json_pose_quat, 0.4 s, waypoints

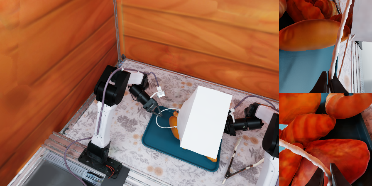R 378 -146 61, -19 85 -48, 91 -4 -42, 9. L 301 126 111, -25 -88 -40, -64 -16 75, 5. Camera -215 24 849, 61 26 -75, 40 -92 1
{"right": {"position": [0.378, -0.146, 0.061], "rotation": [0.462, -0.690, -0.516, -0.210], "gripper": 0.009}, "left": {"position": [0.301, 0.126, 0.111], "rotation": [0.541, 0.756, -0.358, 0.090], "gripper": 0.005}}

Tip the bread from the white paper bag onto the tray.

{"right": {"position": [0.371, -0.149, 0.067], "rotation": [0.494, -0.693, -0.489, -0.193], "gripper": 0.000}, "left": {"position": [0.297, 0.126, 0.119], "rotation": [0.572, 0.759, -0.309, 0.040], "gripper": 0.000}}
